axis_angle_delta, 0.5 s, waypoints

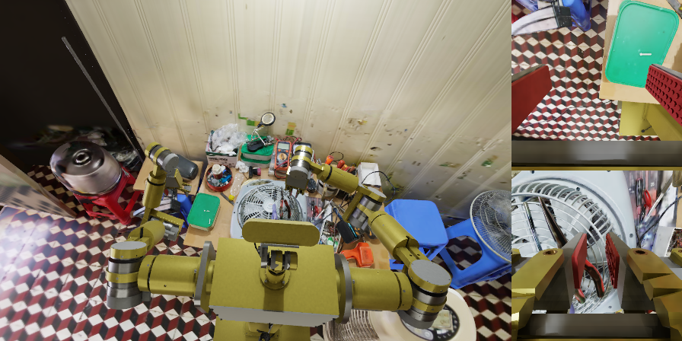R 458 -102 231, 7 -2 -100, -24 -97 0, 19. L 419 431 228, 4 0 -100, 0 -100 0, 83. Camera -167 38 1352, 55 3 -83, 7 -100 0

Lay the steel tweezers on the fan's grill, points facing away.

right position: -1.4 -12.9 -3.0; rotation: -0.22 -0.52 -0.82 22.2; gripper: 2.0
left rotation: 0.34 -0.31 0.89 0.1
